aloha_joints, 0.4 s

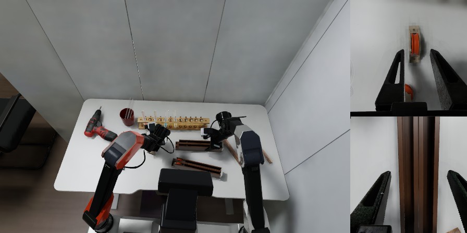R joints 10 135 -101 43 31 -77, 410 -138 52, -2 50 -86, 100 4 0, 64. L joints -33 127 -68 0 25 -39, 416 148 34, 56 13 -82, 24 -97 1, 29. Camera -92 4 1042, 56 3 -83, 8 -100 1
[-0.572, 2.208, -1.178, 0.000, 0.444, -0.673, 0.31, 0.178, 2.361, -1.758, 0.753, 0.548, -1.347, 0.68]

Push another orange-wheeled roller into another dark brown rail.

[-0.571, 2.230, -1.162, -0.033, 0.443, -0.672, 0.32, 0.183, 2.379, -1.717, 0.695, 0.541, -1.341, 0.69]
